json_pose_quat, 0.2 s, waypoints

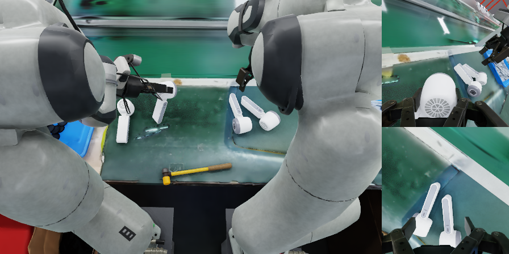R 490 -194 120, -16 9 -98, 59 -79 -17, 86. L 450 110 143, 32 -75 -59, -43 -66 62, 59. Camera -99 -5 907, 47 3 -88, 2 -100 -2
{"right": {"position": [0.490, -0.194, 0.120], "rotation": [0.067, -0.944, -0.316, 0.062], "gripper": 0.086}, "left": {"position": [0.450, 0.110, 0.143], "rotation": [0.387, 0.880, -0.137, 0.239], "gripper": 0.059}}

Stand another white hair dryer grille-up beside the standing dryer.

{"right": {"position": [0.458, -0.213, 0.106], "rotation": [-0.029, -0.931, -0.363, 0.026]}, "left": {"position": [0.449, 0.127, 0.119], "rotation": [0.289, 0.940, 0.017, 0.178], "gripper": 0.019}}
